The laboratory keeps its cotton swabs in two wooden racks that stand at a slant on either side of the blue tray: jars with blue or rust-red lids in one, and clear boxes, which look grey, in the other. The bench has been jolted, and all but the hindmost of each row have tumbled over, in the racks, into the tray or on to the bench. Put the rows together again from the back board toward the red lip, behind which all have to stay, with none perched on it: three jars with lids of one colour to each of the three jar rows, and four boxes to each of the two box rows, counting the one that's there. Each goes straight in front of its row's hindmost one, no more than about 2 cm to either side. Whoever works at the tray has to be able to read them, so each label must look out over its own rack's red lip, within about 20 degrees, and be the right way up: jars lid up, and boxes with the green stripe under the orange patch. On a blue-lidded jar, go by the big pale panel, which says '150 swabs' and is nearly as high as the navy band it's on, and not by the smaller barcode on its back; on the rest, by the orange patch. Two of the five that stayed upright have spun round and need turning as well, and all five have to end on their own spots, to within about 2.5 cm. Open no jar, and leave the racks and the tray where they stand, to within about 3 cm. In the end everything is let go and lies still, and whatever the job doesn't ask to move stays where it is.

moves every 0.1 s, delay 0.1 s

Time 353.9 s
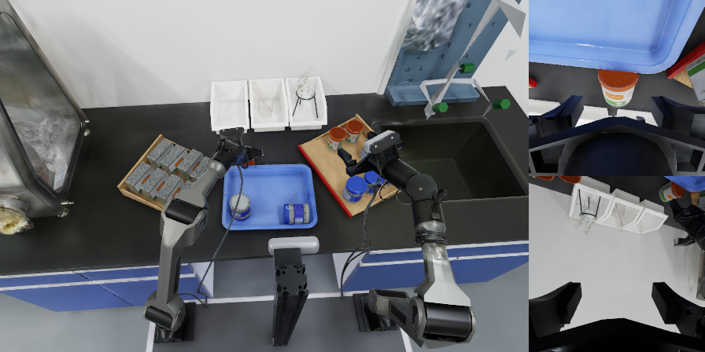C556 R561669388456531585413510451083 L480735426509583555401514496083

R495518510493498509500
R495518511493499509500
R495517511493499509500
R496517511493499509500
R496515510494499508500
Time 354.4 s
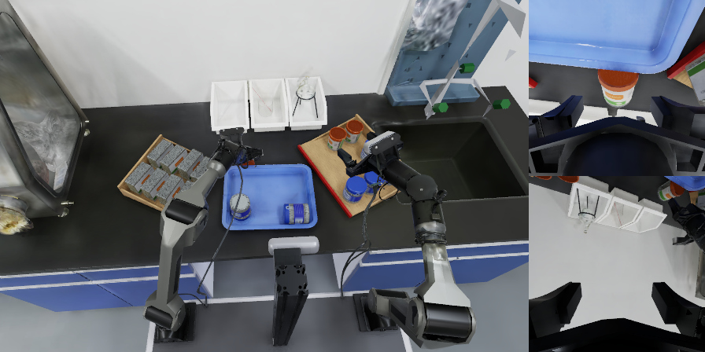C556 R560670389455531584413507451083 L480735426509583555401514496083

R497511507496499505500
R498506503498499503500
R499502501
hold
hold
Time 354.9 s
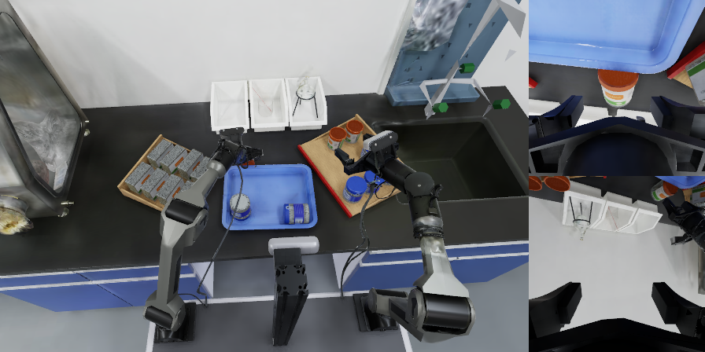C556 R560673390453532582413500450083 L480735426509583555401514496083

hold
hold
L501508502500501499500
L502516505501501498500
L503524510
L504532512
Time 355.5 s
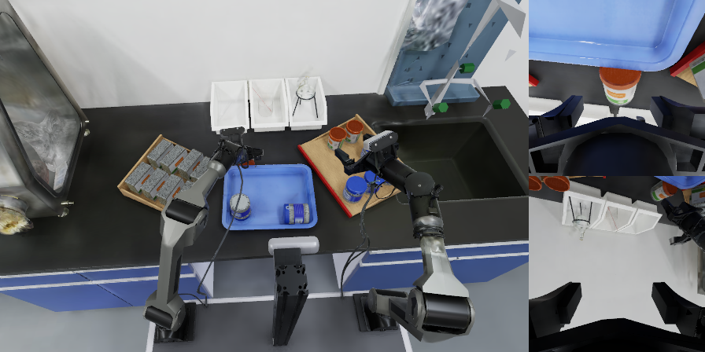C556 R560673390453532582413501450083 L482736428511582557401515498083

L503533513
L503527515
L502520515
L502517514
L501514511
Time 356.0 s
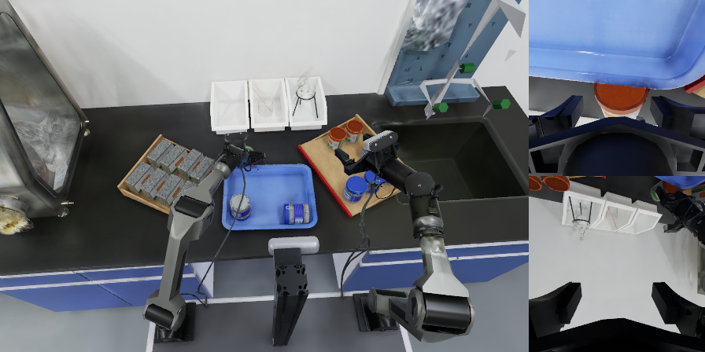C556 R560673390453532582413501450083 L483748433511583555401514498083

L502513510
L501509508
L501507506
L500503504
L499501503
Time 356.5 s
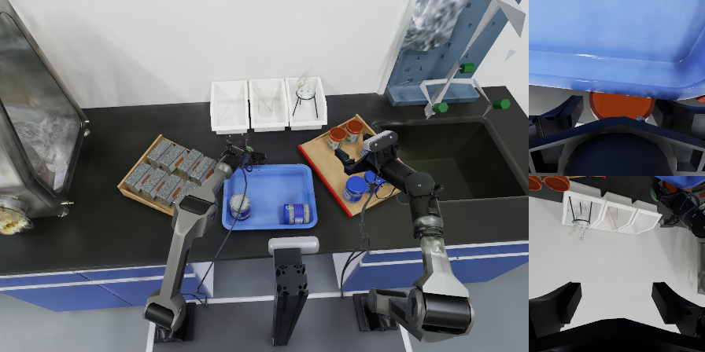C556 R560673390453532582413500450083 L483753436511583555401514498083

L499499502
L499498501
L499499501
hold
L499499501500499499467
L500499501500499499467
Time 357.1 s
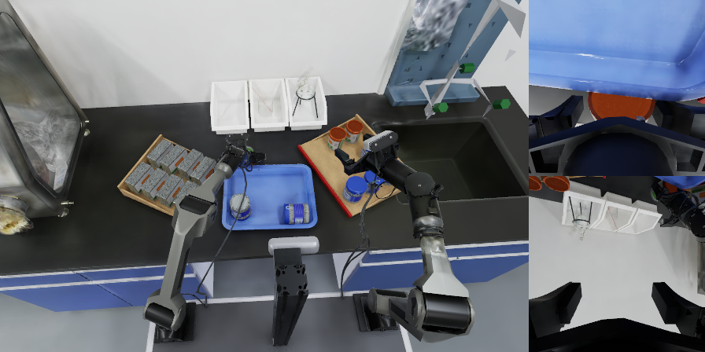C556 R560673390453532582413500450083 L483753436511583555401515497070

L500499500500500500481
L501499500500500500487
L501500500500500500487
L501499500500500500487
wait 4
L500491499
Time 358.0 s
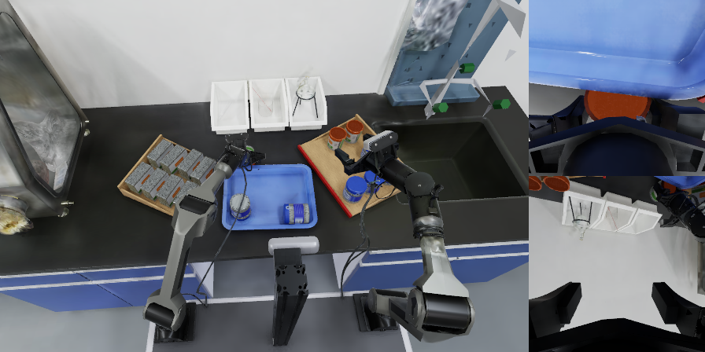C556 R560673390453532582413500450083 L483753437511583555401515497064

L499482499
L500469499502503503490
L501459499504506505490
L503457500507511509490
L503462500509514512490
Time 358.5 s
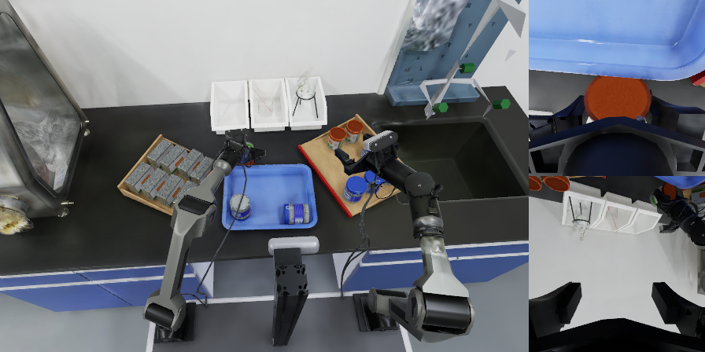C556 R560673390453532582413500450083 L483744437511582556401512502064

L504471499510517516490
L505476498510518517490
L506481496509518518490
L506483497509518518490
L505487498507513513490
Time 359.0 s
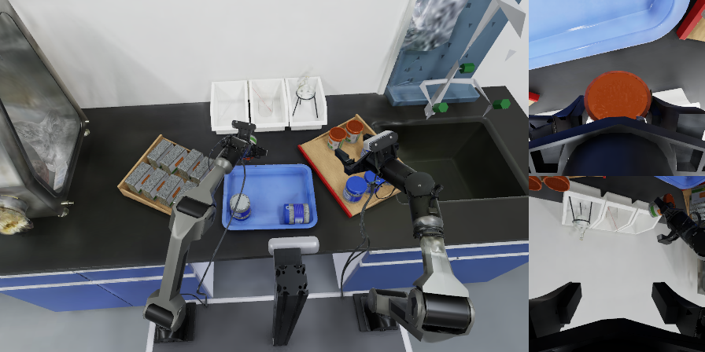C556 R560673390453532582413500450083 L484736437508579561403492523064

L503490500505508507490
L502492500504503503490
L501494501503502502490
L501494501503501501490
L502494501503501501490
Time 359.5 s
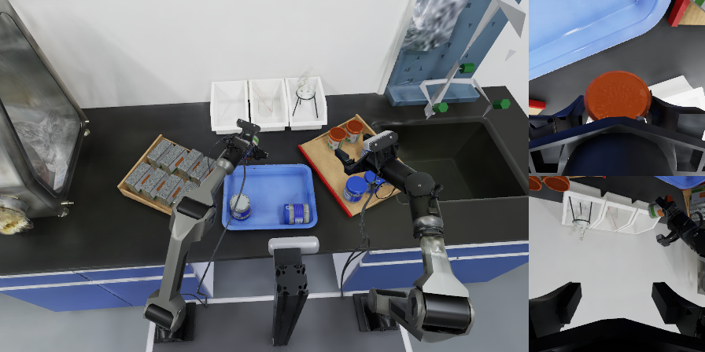C556 R560673390453532582413500450083 L485735436507578562406484531064

L502494501
L502496500
L501498500
hold
hold
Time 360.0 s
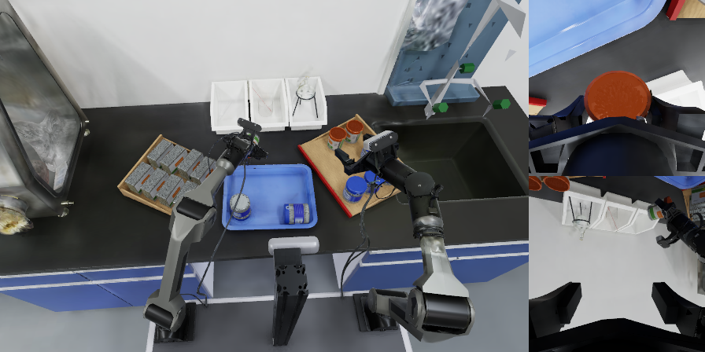C556 R560673390453532582413500450083 L485733437507576564407482532064

hold
L500501498501503504490
L501502497501507508490
L502501495502511512490
L503501494503514515490
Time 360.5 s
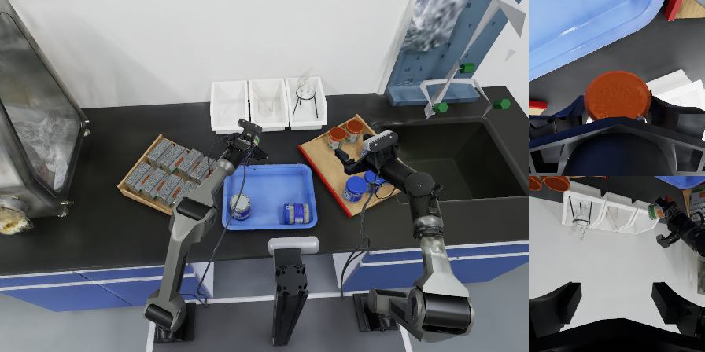C556 R560673390453532582413500450083 L485734436506576564410477536064

L503501494504516518490
L503501494504517519490
L503501494504518520490
L503501493504518520490
L503501493504518520490
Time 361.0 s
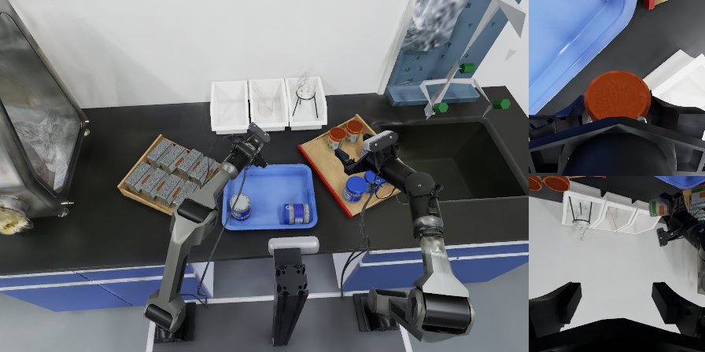C556 R560673390453532582413500450083 L487734433503575566429455554064

L503501493504518519490
L503501494504518520490
L503501494504518520490
L503502494503518520490
L503502493503518520490
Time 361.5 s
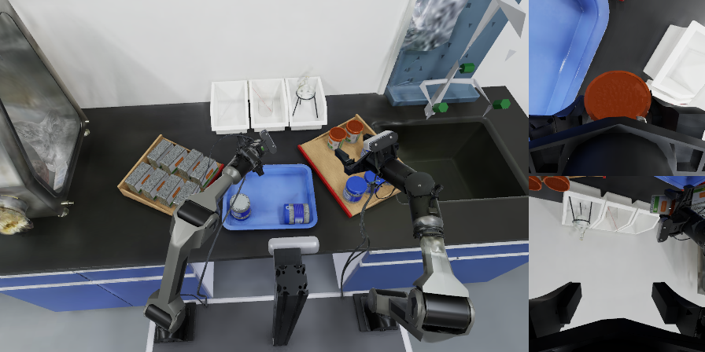C556 R560673390453532582413500450083 L490733431503573569458438567063

L504502493503518520490
L504502493503517520490
L504502493504517520490
L504503493504517520490
L503503493504517520490
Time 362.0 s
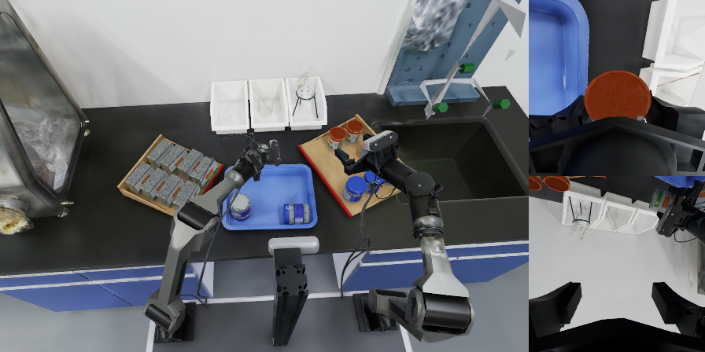C556 R560673390453532582413500450083 L492733428503570571489430570063

L503503493503517521490
L503503493503517521490
L504504493503517521490
L504504493503517521490
L503504493503517521490
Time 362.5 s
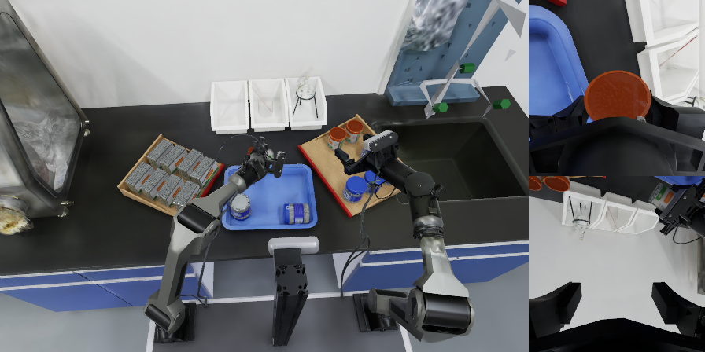C556 R560673390453532582413500450083 L496732426505568573525428565063

L503504493504516521490
L503504493504516521490
L503505492504516521490
L503505492504516521490
L503505492504516521490
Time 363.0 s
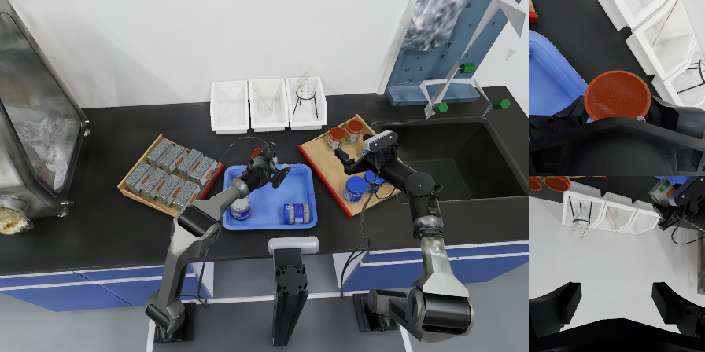C556 R560673390453532582413500450083 L500732422508565576561436548063

L503505493504516522490
L502505492504515522490
L502506492504515522490
L502506492504515522490
L502507492504515522490
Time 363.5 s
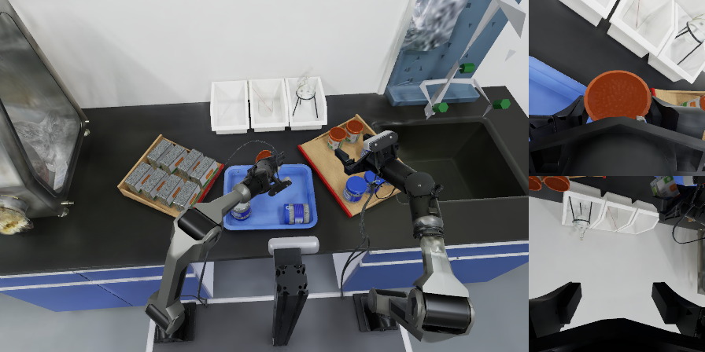C556 R560673390453532582413500450083 L505732419512563577584452525063

L501507492505515522490
L501507492505515522490
L501507492505514522490
L500507493505513522490
L497507495503508517490
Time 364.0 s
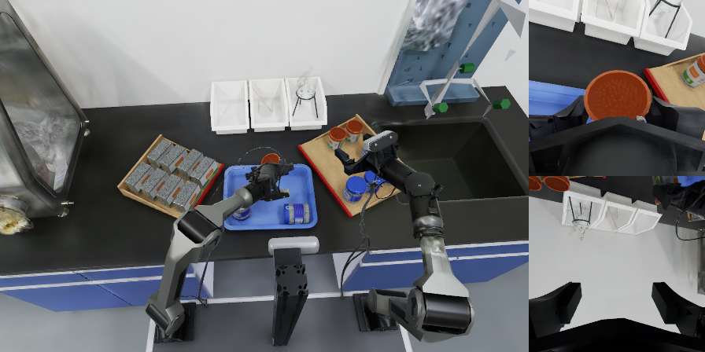C556 R560673390453532582413500450083 L509732415517561577596471501063

L495507497503507515490
L494508497503506514490
L495508497504507515490
L496508496504507516490
L496507496504507516490
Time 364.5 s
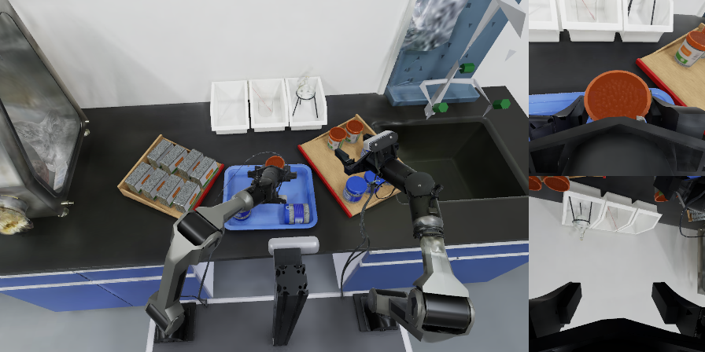C556 R560673390453532582413500450083 L512733412521560577598488483063

L493507498503504513490
L491507501501500510490
L489507503501497507490
L488507503500496506490
L488507503500495505490
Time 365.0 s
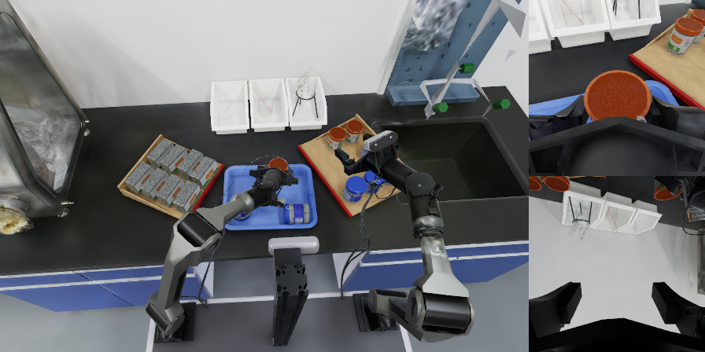C556 R560673390453532582413500450083 L514733411523560577597495475063

L488507504500495505490
L489507503500495504490
L490506503500496504490
L494506502499497502490
L497505501
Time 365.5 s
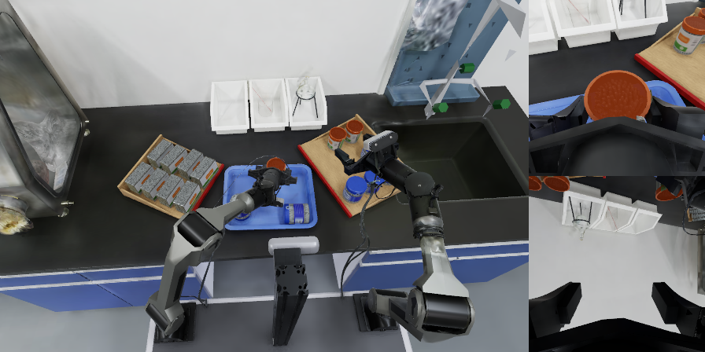C556 R560673390453532582413500450083 L512733411519560578598498478063

L499503501
hold
hold
hold
hold
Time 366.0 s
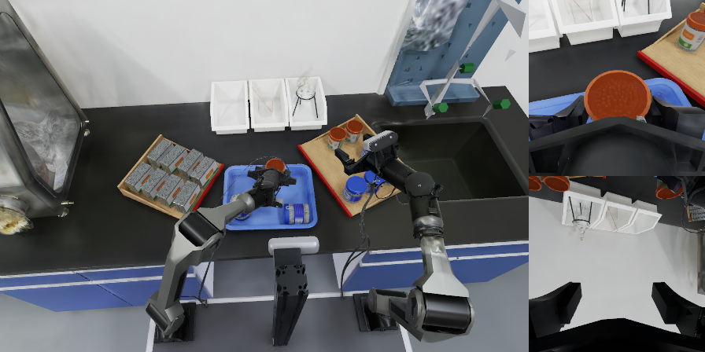C556 R560673390453532582413500450083 L511734411517561577598499479063

hold
hold
hold
L499508501
L498516501501500501490
L499521501
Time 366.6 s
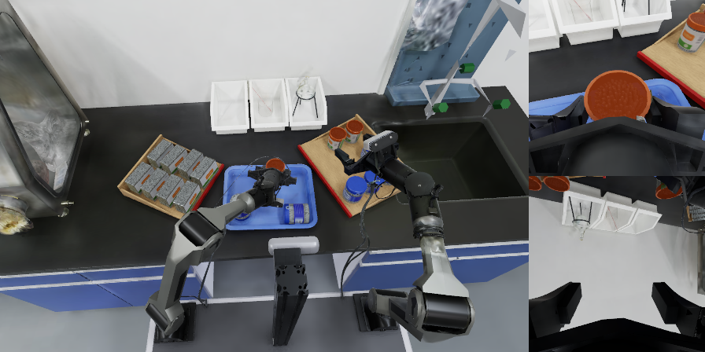C556 R560673390453532582413500450083 L511735412517560578598498480063

L499524500
L500522499
L501519498
L500515498
L499512499
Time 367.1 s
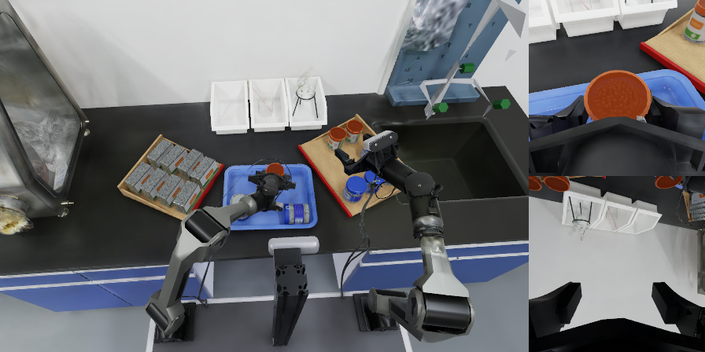C556 R560673390453532582413500450083 L511743412517560578598499479063

L498508499
L498505498
L497503498
L497503499
L497503499500499501522
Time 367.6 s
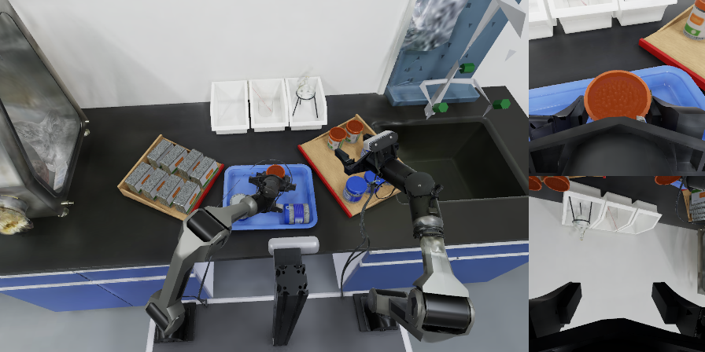C556 R560673390453532582413500450083 L511745412518560578598498479063

L497502499500499501522
L497502499500499501514
L497502499
L498501499
hold
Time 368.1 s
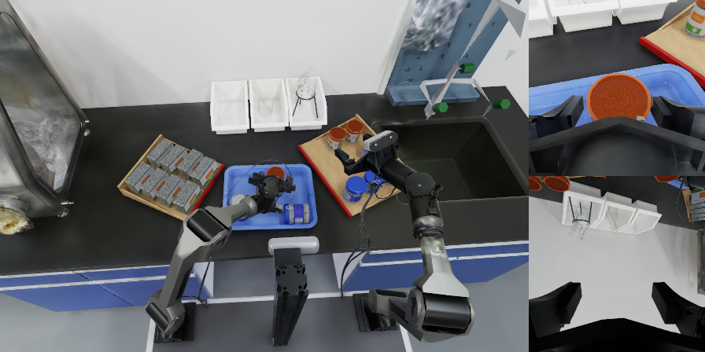C556 R560673390453532582413500450083 L511745412518561578598499479083

hold
hold
hold
hold
hold
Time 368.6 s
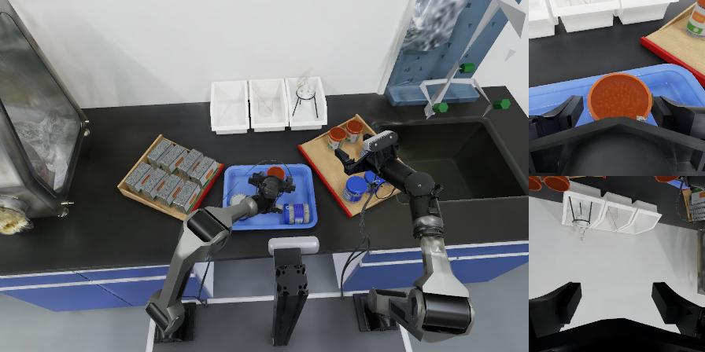C556 R560673390453532582413500450083 L511745412517560578598499479083

L500491500
L500482500
R494505505495500500500 L498467500500500498500
R488511511491500500500 L497454502500498496500
R488510511491500500500 L498460503501498496500
R487513513490501499500 L493461505501496492500
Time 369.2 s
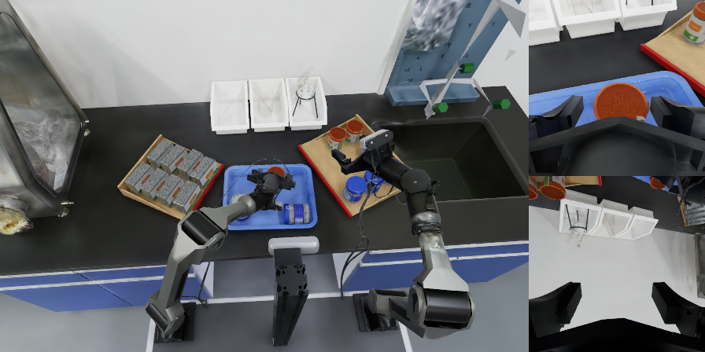C556 R556677392451539578414496448083 L510735411516561578598499481083

R486516515489502499500 L489461506500494489500
R485517515489503499500 L489460506500494487500
R485522515489504498500 L487462507500493486500
R485525515489504497500 L488465507500493485500
R484527515489505496500 L488467507500493485500
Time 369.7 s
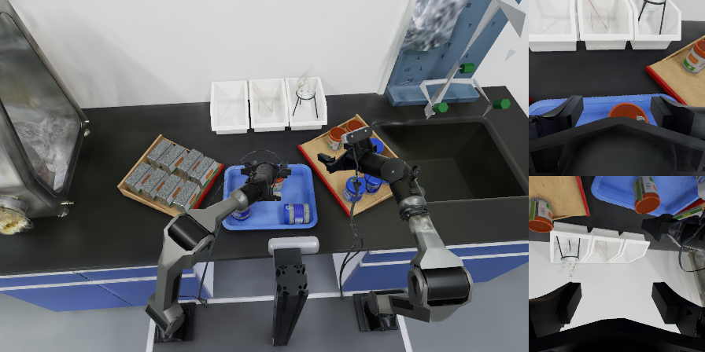C556 R548690395452556568414487451083 L504723412514560579599486494083

R491514512495504496500 L494476506500496488500
R490512512497505496500 L494477506501497488500
R487514513497505495500 L493476505501496487500
R483519515496506494500 L491473505501494485500
R488512513499505494500 L494479505500496487500
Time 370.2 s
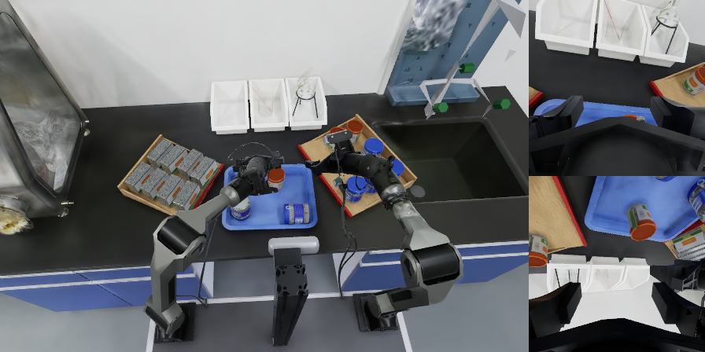C556 R541704397459570558411483457083 L498715413512559580596474505083

R486509514501505494500 L494481504500496486500
R482507517503505494500 L493481504500496485500
R477510519503505493500 L492478504500495484500
R482503516505503494500 L495482504500496486500
R481501516507503495500 L495484503500496486500
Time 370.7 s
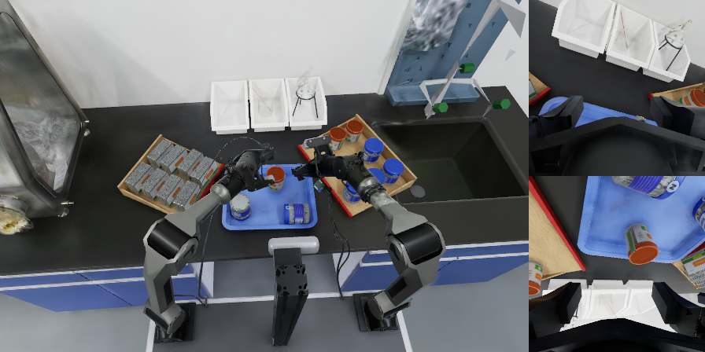C556 R532717399468580551408486464083 L491709413511559580591461517083

R477500517508502495500 L494483503500495484500
R471503519509502495500 L491481504500494482500
R468505517509501495500 L488480503499492480500
R468505516510500495500 L486480502499491478500
R477494514511499497500 L492484502500494482500
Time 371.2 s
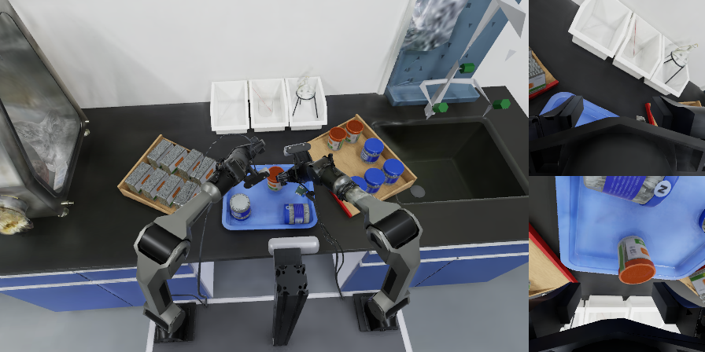C556 R522729401477584550405492469083 L484704412510561579579448531083

R488482513512498498500 L492484502500493481500
R495474512512498500500 L490484502499492479500
R496471512512497500500 L487482501499490475500
R496471511512497500500 L486482501499489474500
R496471511512496500500 L487481500499489473500
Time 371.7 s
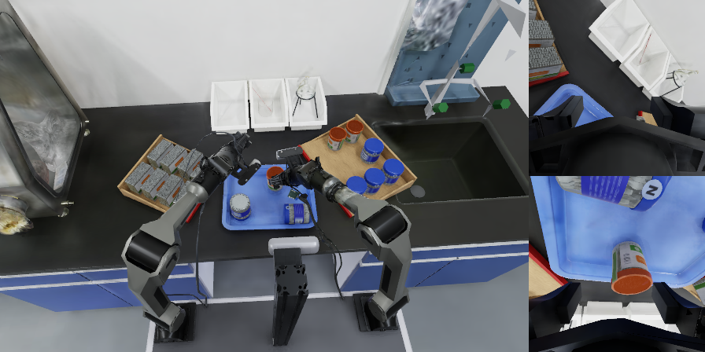C556 R519732402479583551405494470083 L475700409510563577560434546083

R498475509510497500500 L488481501500489473500
R499481506507498500500 L489480501501489473500
R500489503504499499500 L490480502501488473500
R500496501 L496483505503492480500
L497483507504493481500
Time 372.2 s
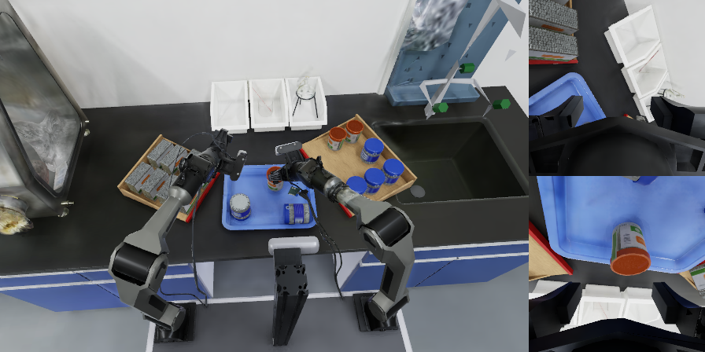C556 R518726404478579558406497467083 L468696404513565575531426559083

L498483507504493481500
L497483508504492480500
L500484510505494484500
L501485511506495486500
L501485511506495486500
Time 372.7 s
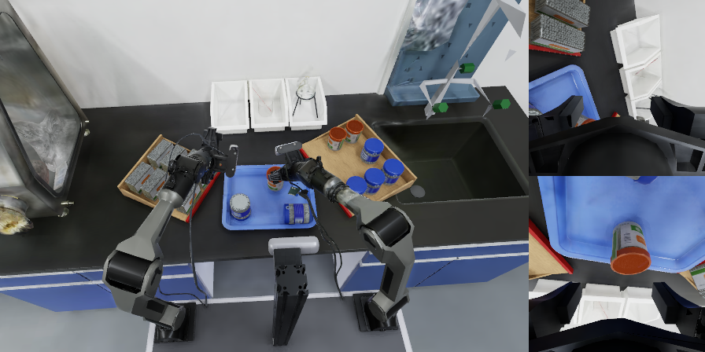C556 R518726404478579558406497467083 L465693402516565574517424563083

L500484511506495485500
L500484511506495485500
L500484511506494485500
L501485512506495487500
L502487514506496489500
